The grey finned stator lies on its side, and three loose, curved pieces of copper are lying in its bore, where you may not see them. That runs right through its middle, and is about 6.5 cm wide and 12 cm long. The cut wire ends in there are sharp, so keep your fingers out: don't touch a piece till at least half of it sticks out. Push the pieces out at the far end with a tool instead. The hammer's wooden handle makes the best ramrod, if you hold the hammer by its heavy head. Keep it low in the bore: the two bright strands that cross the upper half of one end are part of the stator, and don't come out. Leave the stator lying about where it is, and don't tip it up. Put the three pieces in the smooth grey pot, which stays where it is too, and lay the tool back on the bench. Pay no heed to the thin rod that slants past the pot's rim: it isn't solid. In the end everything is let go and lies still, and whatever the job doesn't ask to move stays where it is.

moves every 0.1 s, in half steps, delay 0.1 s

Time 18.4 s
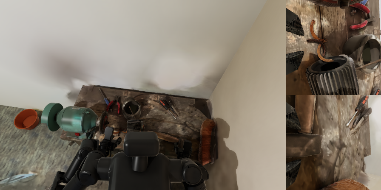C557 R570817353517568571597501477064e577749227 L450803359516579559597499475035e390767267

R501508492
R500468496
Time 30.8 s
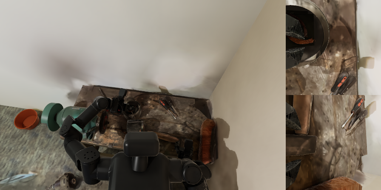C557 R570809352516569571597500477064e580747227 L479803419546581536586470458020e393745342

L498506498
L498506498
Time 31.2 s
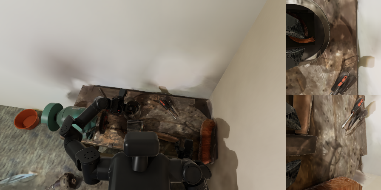C557 R570809352516569571597500477064e580747227 L480804419546581535585470458021e393745342

L485442489
L465428473510492503500
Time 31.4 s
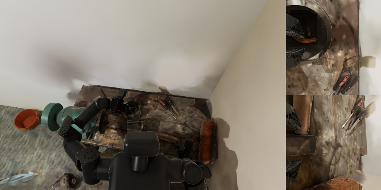C557 R570809352516569571597500477064e580747227 L478801417546582534585469458021e392744341

L445436453517486508500
L428466414519480512500
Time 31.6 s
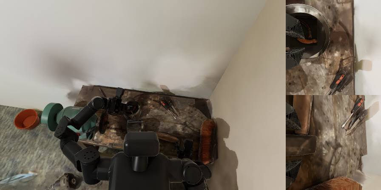C557 R570809352516569571597500477064e580747227 L474794414543581540588473461021e387741337

L416482397521474514500
L424512376522474516509e422470369
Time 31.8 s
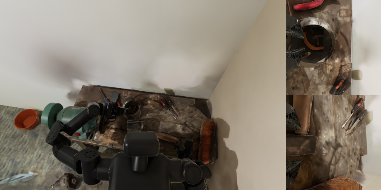C557 R570809352516569571597500477064e580747227 L465790407534579550593480467021e378739327

L434528372522472518509e441460379
L463564365517474514510
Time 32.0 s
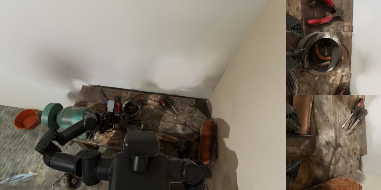C557 R570809352516569571597500477064e580747227 L457790397523575562597490477025e371736314

L482590369517478510506
L501594383509484505500
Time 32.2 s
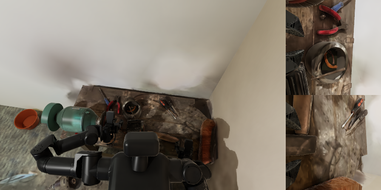C557 R570809352516569571597500477064e580747227 L452797384510567574599499488032e368736304

L506582407502488502500
L510546451500494500500
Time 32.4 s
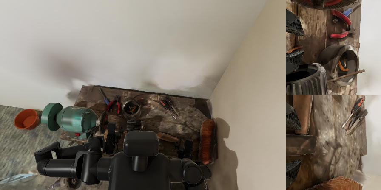C557 R570809352516569571597500477064e580747227 L452803377506565575600500492033e368739301

L504524476
hold
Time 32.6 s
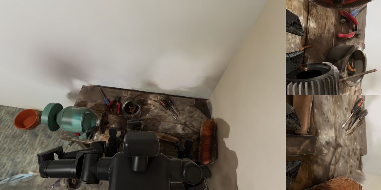C557 R570809352516569571597500477064e580747227 L452807372505566575600500494033e369743299

hold
hold
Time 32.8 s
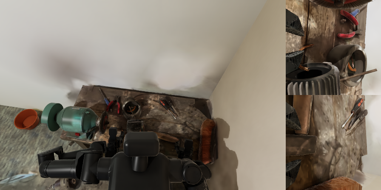C557 R570809352516569571597500477064e580747227 L452807372505566575600500494033e370743299

L498518526496500500500
L497536551492500499500
L500544564
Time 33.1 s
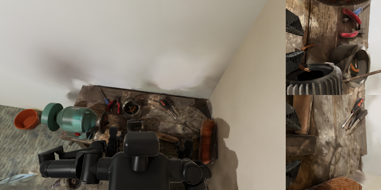C557 R570809352516569571597500477064e580747227 L452811374505569572600500493033e370744300

L507552558498498500500
L509544531
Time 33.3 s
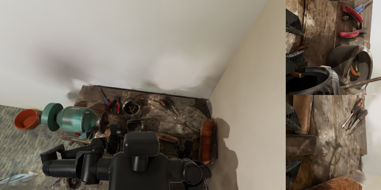C557 R570809352516569571597500477064e580747227 L453817381505570571600499494033e373749302

L505530516
L503514506502502500467
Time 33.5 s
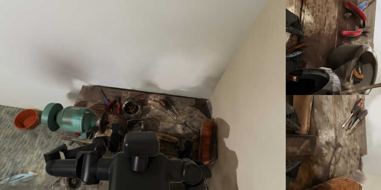C557 R570809352516569571597500477064e580747227 L453820383505570571600499494033e374751303

L502506502500500500467
L500502498500500500477
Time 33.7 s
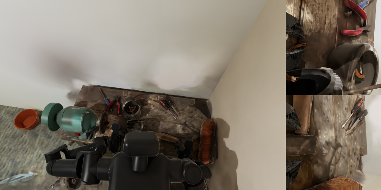C557 R570809352516569571597500477064e580747227 L454821383505570572600499494015e375752303

L502502498500500500495
hold
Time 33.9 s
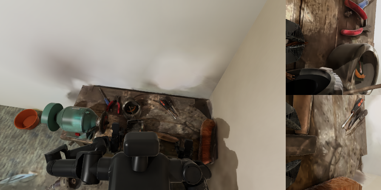C557 R570809352516569571597500477064e580747227 L454821383505570572600499494005e375752303

hold
hold
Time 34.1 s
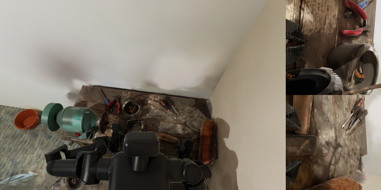C557 R570809352516569571597500477064e580747227 L454821383505569572600500494005e375752303

L486484499
L472466499
L462444501502502500496
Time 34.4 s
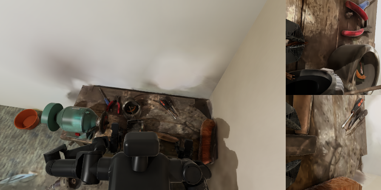C557 R570809352516569571597500477064e580747227 L452820383505570571600499494005e373749303

L462434501502504500496
L476454504
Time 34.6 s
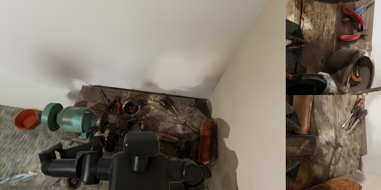C557 R570809352516569571597500477064e580747227 L448815382506571570600499493005e370743302

L493478509
L502492504
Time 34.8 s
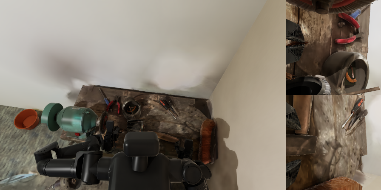C557 R570809352516569571597500477064e580747227 L446811382506570571600500492005e368738302

L500492504
L500494504
L501494506
L500494504
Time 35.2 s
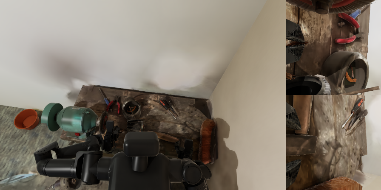C557 R570809352516569571597500477064e580747227 L446811382506570571600500492005e368738302

L500496502
hold
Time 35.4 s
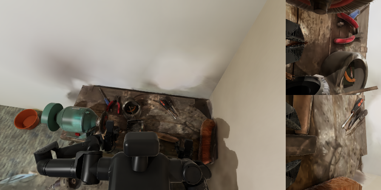C557 R570809352516569571597500477064e580747227 L446811382506570571600499492005e368738302

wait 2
L504472504500502502496
L509444507500506502496
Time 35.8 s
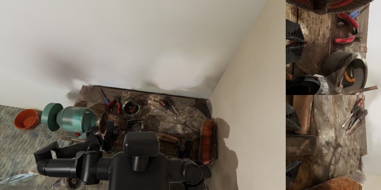C557 R570809352516569571597500477064e580747227 L446810382506570571600500492005e368737302

L518406526504510504496
L524384540505512506496
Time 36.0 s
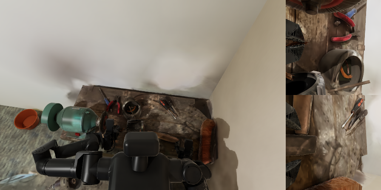C557 R570809352516569571597500477064e580747227 L448802383507571570599501489005e367734304

L534398569505514510496
L540422589505514514496
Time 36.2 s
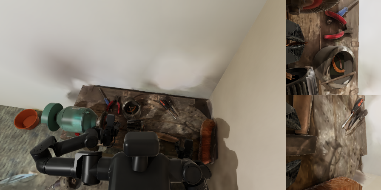C557 R570809352516569571597500477064e580747227 L450794386508572569599503485005e368735307

L550460612505512516496
L558484625508512519496
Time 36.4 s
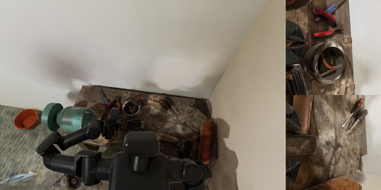C557 R570809352516569571597500477064e580747227 L454789395507572569597510480005e374741317

L563510621504512520496
L561520619504512522496
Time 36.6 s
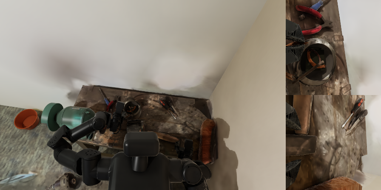C557 R570809352516569571597500477064e580747227 L460788408505571570596517476005e383747328

L547528594502508520496
L536532569499506516496
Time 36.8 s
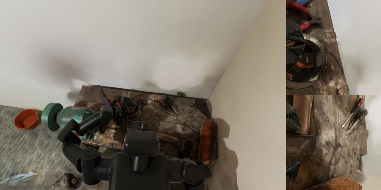C557 R570809352516569571597500477064e580747227 L467791421502570571592526472005e394749339

L519550536501504508496
L507566511
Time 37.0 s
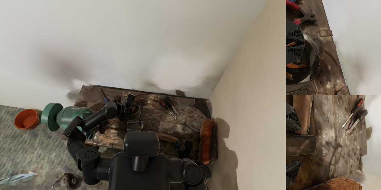C557 R570809352516569571597500477064e580747227 L469794425501570572591529471005e398750342

L501564494
L499550492
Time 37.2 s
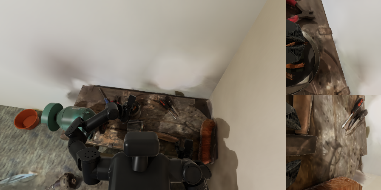C557 R570809352516569571597500477064e580747227 L469800426501569572591529471005e398752341

L502526496498500500514
L499514494498500500512
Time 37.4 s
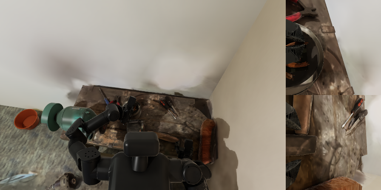C557 R570809352516569571597500477064e580747227 L469803426501569572591529471005e399753341

L502506496498500500510
L502506496
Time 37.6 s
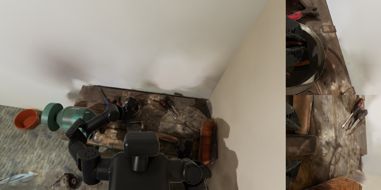C557 R570809352516569571597500477064e580747227 L469804426501570572591529471014e399753340

L500504498
L500504498
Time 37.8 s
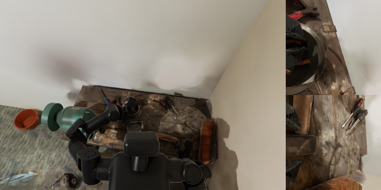C557 R570809352516569571597500477064e580747227 L469804426501570572591529471016e399753341

L500504498
L501468486500500502514
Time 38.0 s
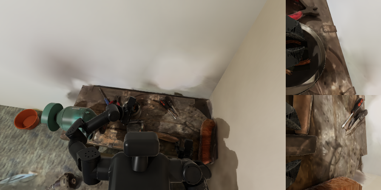C557 R570809352516569571597500477064e580747227 L469804426501570571591529471016e399753341

L500434474500500502514
L500410478502500498523
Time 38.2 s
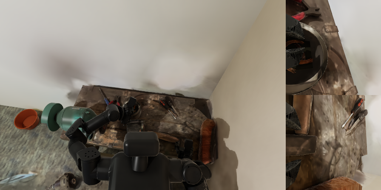C557 R570809352516569571597500477064e580747227 L469801423500571570591529470023e398753341

L496410480504500498517
L497444492504500500511
